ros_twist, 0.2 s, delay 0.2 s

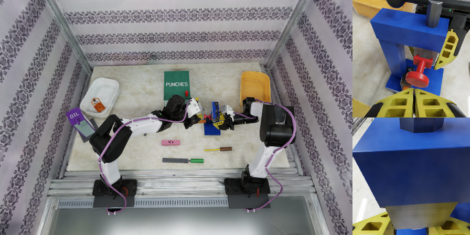R 302 -181 83, 7 94 -34, 100 -8 -1, 27. L 305 -101 128, 24 -84 -48, -96 -28 1, 0. Camera -162 3 957, 49 1 -87, -1 -100 -2

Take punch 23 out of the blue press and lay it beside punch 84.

right_twist: {linear: {x: 0.018, y: -0.001, z: -0.011}, angular: {x: 0.00, y: -0.02, z: 0.00}}
right_gripper: {position: 0.027}
left_twist: {linear: {x: 0.000, y: 0.000, z: 0.000}, angular: {x: 0.00, y: 0.00, z: 0.00}}
left_gripper: {position: 0.000}
